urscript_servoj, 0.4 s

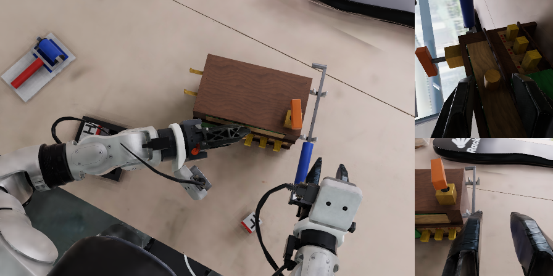R joints -29 -78 26 -47 91 18 -49, 307 -131 161, 89 21 -40, 23 -97 2, 28. L joints -27 45 -38 -19 54 -3 -11, 302 6 94, 64 -73 -24, -8 24 -97, 34. Camera 146 -27 832, 17 10 -98, 50 -87 0
servoj([-0.5089, -1.3630, 0.4472, -0.8200, 1.5805, 0.3068, -0.8494]) # right
rq_move(169) # right
servoj([-0.4776, 0.7914, -0.6702, -0.3254, 0.9416, -0.0596, -0.1957]) # left
rq_move(149) # left

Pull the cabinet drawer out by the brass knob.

servoj([-0.4822, 0.7914, -0.6717, -0.3333, 0.9505, -0.0535, -0.2079]) # left
rq_move(255) # left
